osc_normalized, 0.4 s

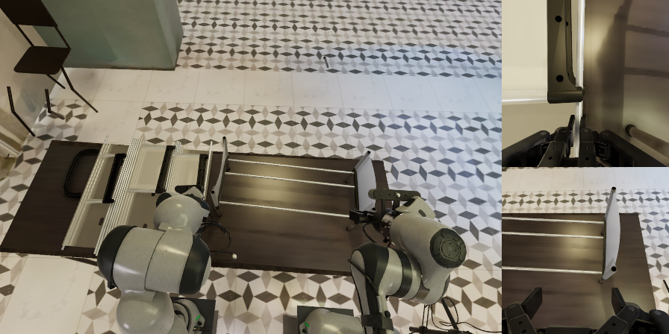R 350 -343 390, 49 -2 -87, -1 -100 2, 90. L 443 265 20, 26 -19 -95, 1 -98 20, 10. Camera 65 35 1175, 48 1 -88, 6 -100 2

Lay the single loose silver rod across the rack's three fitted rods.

[0.000, 0.000, 0.000, 0.000, 0.000, 0.000, -1.00, 0.002, -0.064, 0.058, 0.008, 0.004, 0.004, 1.00]
